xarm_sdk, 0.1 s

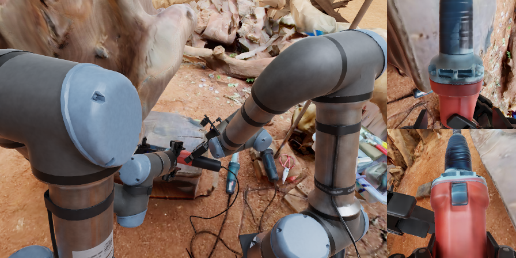R 387 -86 142, -29 80 -52, 67 -22 -71, 58. L 366 -54 181, 55 -46 -70, 65 -28 70, 78. Camera -113 1 886, 66 -13 -74, -13 -99 6
right.set_servo_cartesian([387.2, -86.0, 141.6, -126.3, -28.4, 39.1])
right.set_gripper_position(564)
left.set_servo_cartesian([366.1, -53.7, 180.9, 134.8, 8.3, 58.5])
left.set_gripper_position(753)

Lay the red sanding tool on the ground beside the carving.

right.set_servo_cartesian([388.3, -85.4, 143.6, -126.3, -28.7, 39.0])
right.set_gripper_position(181)
left.set_servo_cartesian([391.1, -74.4, 146.4, 135.0, 9.0, 58.4])
left.set_gripper_position(749)
